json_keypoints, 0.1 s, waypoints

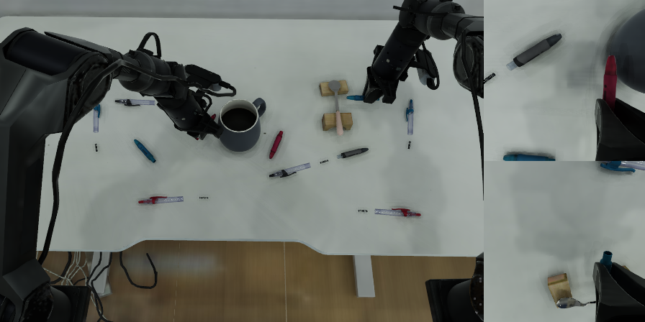R 453 -259 47, -13 18 -98, -99 5 14, 10. L 367 107 49, 9 -20 -98, -54 -83 12, 10. Camera -62 24 826, 42 0 -91, -1 -100 0
{"right": {"points": [468.2, -280.5, 164.2, 467.4, -259.8, 45.1, 438.1, -258.4, 49.2]}, "left": {"points": [356.2, 131.7, 165.7, 358.7, 95.0, 50.5, 374.8, 119.6, 46.8]}}

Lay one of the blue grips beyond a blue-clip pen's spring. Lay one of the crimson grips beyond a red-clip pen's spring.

{"right": {"points": [469.1, -279.9, 165.4, 463.4, -259.6, 46.8, 443.2, -258.8, 49.7]}, "left": {"points": [356.9, 130.7, 166.0, 360.7, 98.6, 49.9, 372.2, 116.4, 47.3]}}
